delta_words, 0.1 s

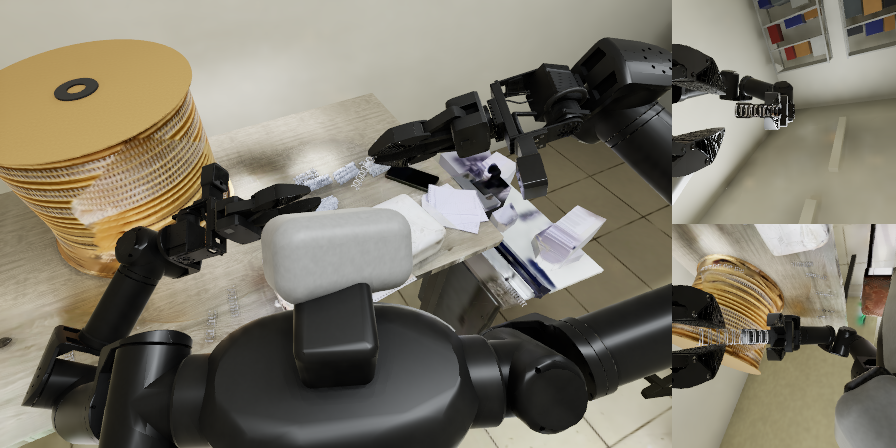R 56 389 469, -92 38 2, -37 -88 -30, 17. L -53 445 435, 92 -40 2, -37 -88 -29, 36. Camera 849, -2 76 65, 100 2 0

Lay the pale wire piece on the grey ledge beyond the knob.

R right 1 up 10 tipaway 1 close 9 L left 1 up 6 near 2 tipaway 1 tipleft 1
